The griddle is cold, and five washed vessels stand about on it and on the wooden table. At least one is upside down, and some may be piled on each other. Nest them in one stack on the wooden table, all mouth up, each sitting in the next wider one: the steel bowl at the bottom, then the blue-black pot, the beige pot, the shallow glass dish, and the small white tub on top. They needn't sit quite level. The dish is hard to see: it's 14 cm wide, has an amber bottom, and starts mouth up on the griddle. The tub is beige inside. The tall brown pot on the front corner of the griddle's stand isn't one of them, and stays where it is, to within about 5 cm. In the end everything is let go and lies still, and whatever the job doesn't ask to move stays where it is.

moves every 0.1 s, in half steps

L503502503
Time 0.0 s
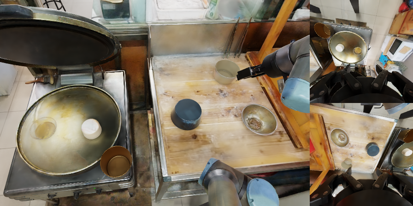C557 R593631369489589545404501474087 L365632311487589544403497476088

L511506512503496497500
L527512524503492493500
L541520536507488488500
L554528544508486483500
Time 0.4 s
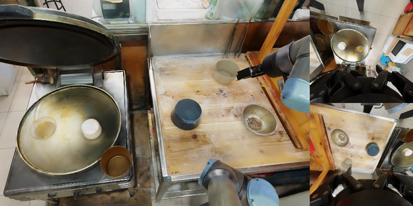C557 R593631369489589545404501474087 L370635315489588546404504471088

L566534549511482480500
L579538551509480476500
L588540551510478475500
L595542548510476472500
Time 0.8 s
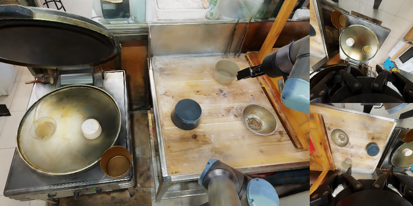C557 R593631369489589545404501474087 L384641325496586551411520460088

L601544543510476469500
L606544537508478468500
L607544530505478468500
L603542522502478468500
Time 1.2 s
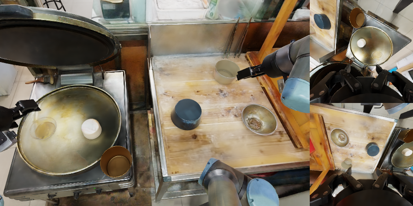C557 R593631369489589545404501474087 L404649331505583555424539449088

L597538514502480468500
L589534508503484471500
L577530503502486476500
L561526501498488480500
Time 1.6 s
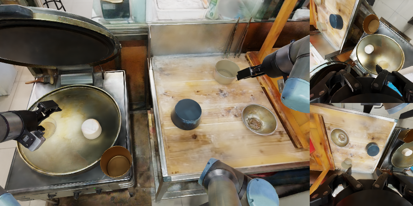C557 R593631369489589545404501474087 L419655333514581558438552442088

L547520499498490483500
L530514498499494489500
L514506499
hold
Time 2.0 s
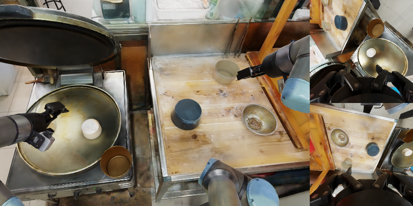C557 R593631369489589545404501474087 L424657333517580558444556439088

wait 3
L505500504
L520500514499498494500
L541498528499492489500
L564498544496488479500
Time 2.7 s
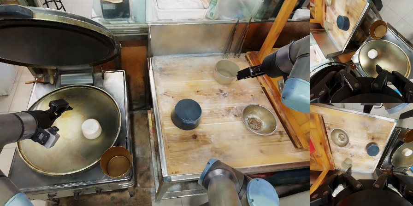C557 R593631369489589545404501474087 L429657336519580558448558437088

L586500559496484473500
L605506570494482467500
L622512575492480462500
L637522582488478457500
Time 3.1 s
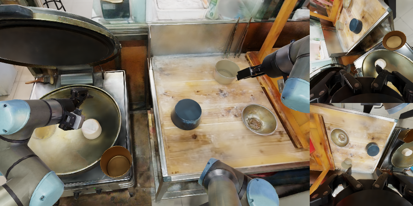C557 R593631369489589545404501474087 L449658349529577557469564430088

L650534585487476453500
L658550584485476452500
L662564580482476452500
L664578574478478451500
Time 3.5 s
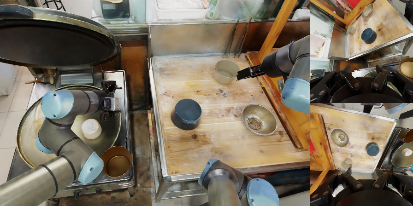C557 R593631369489589545404501474087 L478668364544571555501561421088

L663590565475478451500
L658604553473480450500
L651614543472480452500
L638622530470482455500
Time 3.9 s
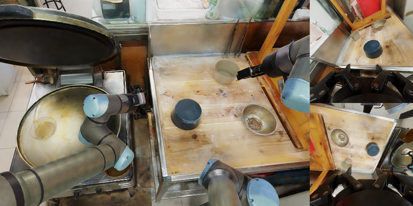C557 R593631369489589545404501474087 L507687374558564550528542414088

L625626517472484459500
L609626506472486462500
L595622497472488465500
L577610491473490470500
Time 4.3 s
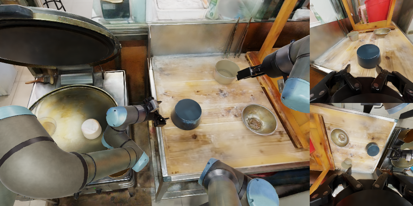C557 R593631369489589545404501474087 L527709375569557545543517411088

L563598486476494475500
L545580485482494481500
L533562488487496484500
L519538492492498491500
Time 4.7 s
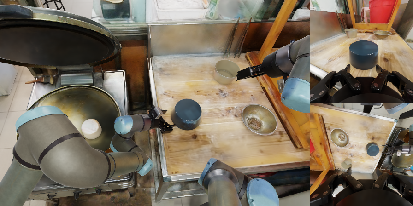C557 R593631369489589545404501474087 L535723373574553541547501412088

L508516496
hold
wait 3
R500504503497502503500
R501518514492506509500
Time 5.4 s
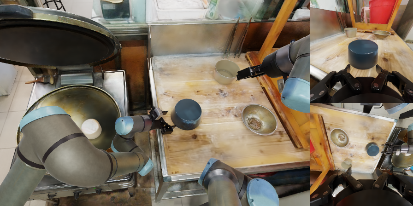C557 R593632369488589544403500474087 L535724372575553540547500412088

R503538531484512520500
R502560548475518528500
R499578558464526535500
R497598564454532540500
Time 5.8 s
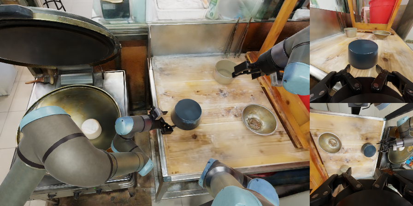C557 R593644378476592530403478489087 L535724372575553540547500412088

R493616566446536544500
R487634567439540546500
R481646562432544543500
R476656555427546539500
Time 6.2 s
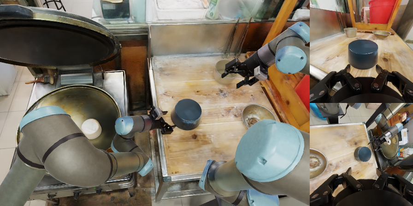C557 R591669390454589503415456528087 L535724372575553540547500412088

R471662546424544534500
R464664535422542529500
R460660521421540524500
R458654510422536519500
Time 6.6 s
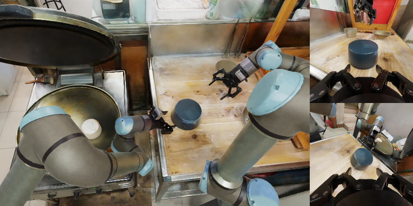C557 R584698396436573476436467569087 L535724372575553540547500412088

R458642502429532515500
R463624495436526510500
R466600491447522506500
R474576491459516506500
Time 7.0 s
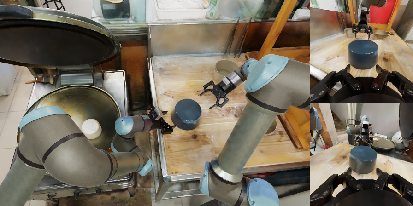C557 R577720395427557462450494586087 L535724372575553540547500412088

R482546493476508504500
R493520497489502501500
R498504499
hold
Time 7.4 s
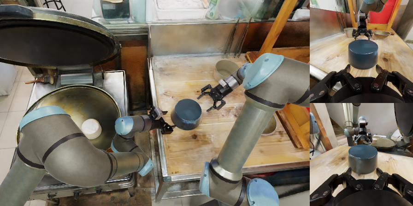C557 R576724394426553459452500588087 L535724372575553540547500412088

hold
hold
R499502502500500500492 L506506502500500500492
R500500500500500500492 L512510504500500500492
R500500500500500500492 L513510506500500500492
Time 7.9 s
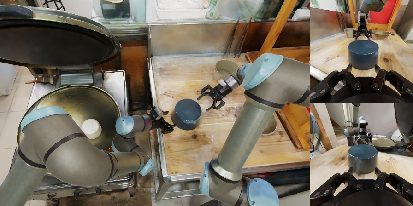C557 R576724394426553459452500588079 L536725373575553540547500412080

R497504497 L513512503
R494508495 L512512502
R491510492 L514512501
R491510492 L512510502
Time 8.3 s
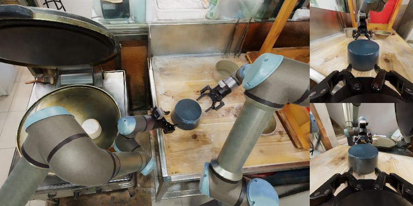C557 R575726394426553459452500588079 L538726374575553540547500412080

R491508495 L512510502
R491508495 L509510502
R491506495 L510508500
R492506494 L509508502
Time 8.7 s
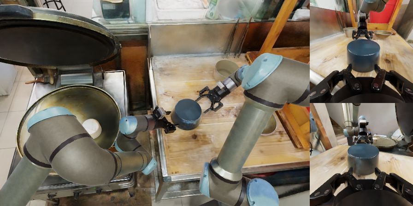C557 R574727393426553459452500588079 L539727374575553540547500412080

R494504495 L509508502
R494504495 L507508501
R495504496 L506506499
R494502498 L506506499
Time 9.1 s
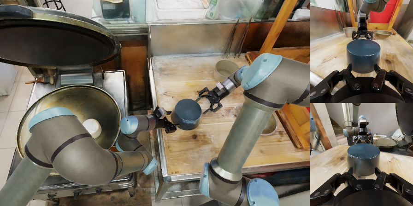C557 R573728392426553459452500588079 L540727375575553540547500412080

R494500498 L507506501
R494500498 L507506501
R495500496 L507506501
R494500498 L506506499
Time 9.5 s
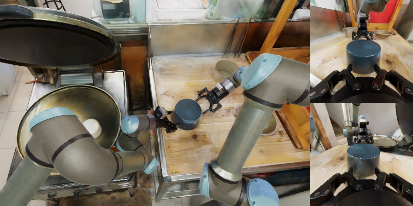C557 R572728392426553459452501588079 L541727375575553540547500412080

R494500498 L507506501
R494500498 L507506501
R495500496 L507506501
R495498496 L507506498
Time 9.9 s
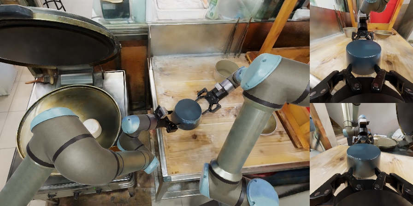C557 R571728391426553459452501588079 L542727376575553540547500412080

R494498498 L506506499
R494498498 L506506499
R496500499 L506506499
L504506498
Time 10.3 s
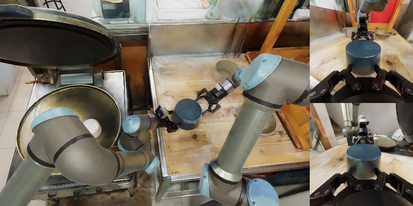C557 R570728391426553459452500588079 L543727376575553540547500412080

L501506498
L501506498
L501506498
L501504498
L501504498
L501504498
L501504498
L501504498
L501504498
L501504498
L501504498
L503504500
R497498497 L504504501
R497498497 L503504500
R498498496 L503504500
R498500496 L500504500
R498500496 L500504500
R498500496 L500504500
R498500496 L500504500
R498500496 L500504500
R498500496 L500504500
R498500496 L500504500
R498500496 L500504500
R498500496 L500504500
R498500496 L500504500
R498500496 L500504500
R498500496 L502504501
R497500495 L502504501
R497500495 L502504501
R497500495 L502504501
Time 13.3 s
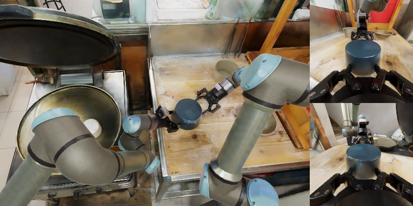C557 R570728391426554460452500588080 L543727376575553540547500412081

R497500495 L502504501
R497500495 L502504501
R497500495 L500504500
R497500495 L500504500
R497500495 L500504500
R497500495 L502504501
R497500495 L502504501
R497500495 L502504501
R497500495 L500504500
R497500495 L500504500
R497500495 L500504500
R497492495 L502494501
R497486495 L502482501
R495480496500500503500 L502478501502500501500
R495482496503500503500 L502474501506498502500
R495482496506500505500 L503476503509498505500
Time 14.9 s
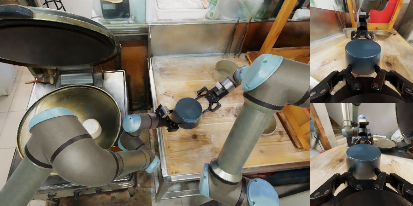C557 R570725391425554461452498588080 L543725376574553541548502412081

R495482496508500506500 L503476503511500506500
R497488497506500505500 L503480503507500503500
R497494495 L502488501
R497498495 L503492500
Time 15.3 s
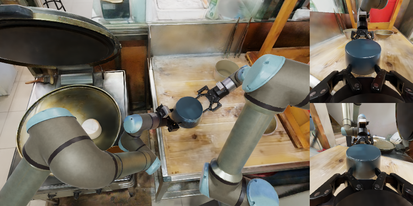C557 R570723391424553463453493588080 L543723376572554543548506412081

R497500495 L504492501
R497500495 L504492501
R497500495 L504492501
R498500496 L504492501
R498498496 L504492501
R497498495 L504492501
R497500495 L503492503
R497500495 L503492503
R497500495 L503492503
R497500495 L503492503
R497494497505500504500 L503486503509500502500
R497486497512500507500 L503480503516500505500
R497482497518500512500 L502474504521500509500
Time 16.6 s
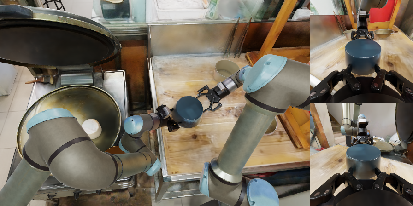C557 R570722391423553466453488587080 L543722376571553546547512413081

R496482499520500514500 L500474503522500510500
R496482499520498514500 L500474503524500512500
R496482499521498512500 L502474504524500512500
R497482497523500513500 L503474503524502512500
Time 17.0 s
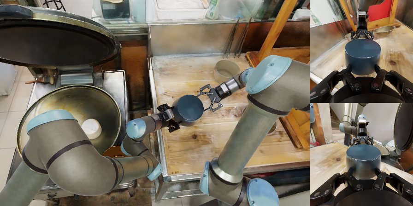C557 R570718392418551473454472584080 L542719377567552554546528416081

R497482497523500513500 L502474504524500512500
R497482497523500513500 L503474503525500510500
R496482499523500513500 L503474503525500510500
R496482499523500513500 L502474501525502510500
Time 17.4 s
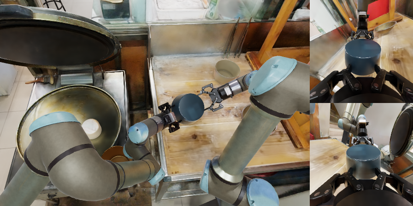C557 R569715392414548481458455579080 L542715377563548561543544421081

R496482499523500513500 L502474501524500512500
R496482499523500513500 L503474503524500512500
R497482497523500513500 L504474501524500512500
R497482497523498513500 L504474501524502512500
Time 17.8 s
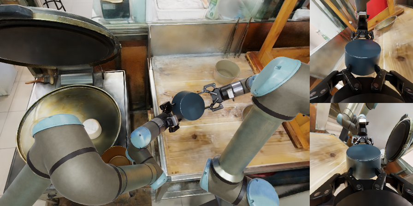C557 R569712393410543488462441571080 L542712378559543568538559429081

R495482496521498512500 L503476500524502512500
R497482497521498512500 L503478500524500512500
R495482496521500512500 L503478500524500512500
R497482497521500512500 L504480501522500510500
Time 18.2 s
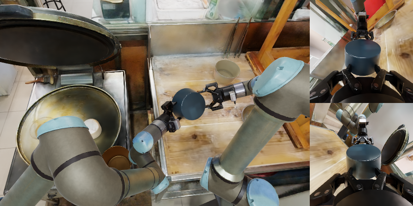C557 R569708393407537494467428561080 L541708378556537574533572439081

R497482497521500512500 L504480501522502510500
R497482497521498512500 L504478501522502510500
R497482497521498512500 L506478499524500512500
R497482497521500512500 L506478499522500510500
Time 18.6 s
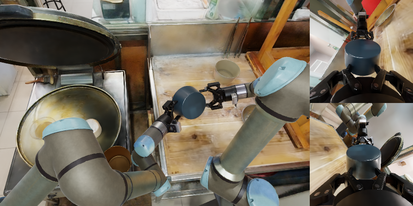C557 R569705393405531498473418550080 L541705379553530579527582450081

R497482497521500512500 L506478499522500510500
R497482497521500512500 L504478498521502512500
R497482497521498512500 L506478499521502512500
R498484496521498512500 L507480498521502512500
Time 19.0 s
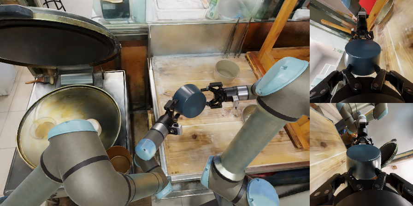C557 R569701393403523502479410538080 L541701379551523583520590462081

R498484499521498512500 L507482498522502510500
R497482497523500513500 L507480498526502513500
R498480499524500515500 L507476498527502514500
R497476497529500515500 L507474498529500515500
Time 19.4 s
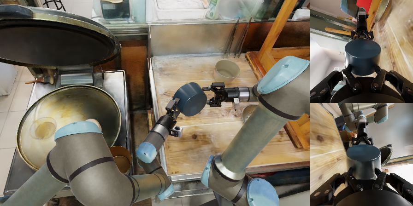C557 R569698394401514505487404523080 L541697379550514586512597477081

R497474497532498518500 L508472496530500517500
R497474497530498517500 L507472498530502517500
R500474497527498517500 L508472496529502515500
R498474496521498512500 L508474496524504512500
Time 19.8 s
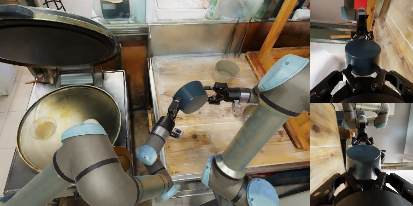C557 R568693394400504506496400506080 L541693379549504587503600494081

R498474496520496511500 L508474496520504511500
R497486497511496506500 L508484496511504506500
R497496497 L505494497
R497502497 L504500498
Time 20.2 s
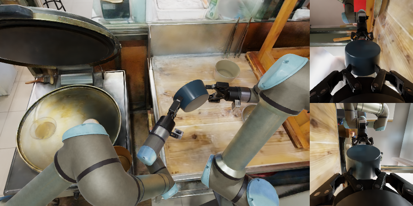C557 R569690394400499505501400498080 L541689379550499587499600502081

R498500496 L504500498
R498500496 L504500498
R498500496 L504500498
R498500496 L504500498
R498500496 L504500498
R498500496 L504500498
R498500496 L504500498
R498500496 L504500498
R498500496 L504500498
R498500496 L504500498
R498490496505494504500 L506490499506508502500
R497480495512488507500 L506480499512512507500
R497474495520482511500 L507474498518518512500
R497474495522480510500 L505474497521520515500
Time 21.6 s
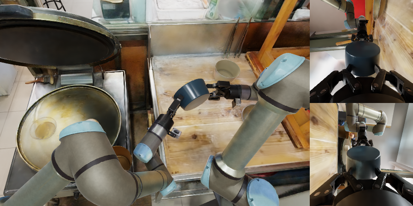C557 R569686393400495498506401489080 L541686379556494582494599510081

R497474495525480510500 L505474497523522516500
R497476495525480510500 L504474498522520518500
R498480496525480510500 L506478499522518518500
R498482496525480507500 L506482499520518519500
